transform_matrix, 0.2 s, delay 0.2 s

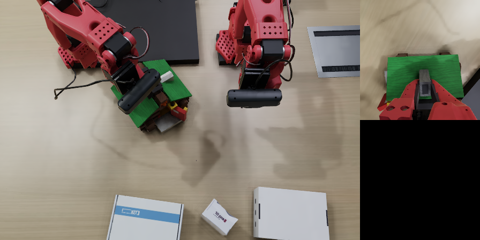R 136 -50 87, 0 -2 -100, -86 -50 1, 13. L 160 181 82, 9 0 -100, -5 100 0, 25. Camera 408 37 641, -36 1 -93, 4 100 -1
right matrix: 0.505 -0.863 0.000 0.136 -0.863 -0.505 -0.017 -0.050 0.015 0.009 -1.000 0.087; gripper: 0.013
left matrix: -0.994 -0.052 0.093 0.160 -0.052 0.999 0.004 0.181 -0.093 0.000 -0.996 0.082; gripper: 0.025

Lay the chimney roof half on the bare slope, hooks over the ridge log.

right matrix: 0.496 -0.868 -0.002 0.135 -0.868 -0.496 -0.019 -0.049 0.016 0.011 -1.000 0.079; gripper: 0.000
